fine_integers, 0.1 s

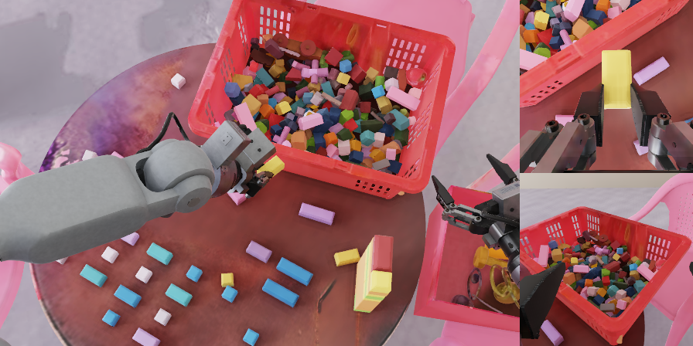R 419 -321 326, 93 28 -25, 29 -96 -1, 98. L 489 -17 205, 32 -47 -82, -83 -57 0, 23. Camera 74 34 1223, 38 -4 -93, -9 -100 0
41890,-32050,32605,-23232,-3321,-18002,9840,48907,-1709,20523,24411,-12850,7562,2267

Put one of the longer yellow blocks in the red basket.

41890,-32050,32605,-23232,-3322,-18002,9840,56504,-1637,20715,25037,-11989,7877,0
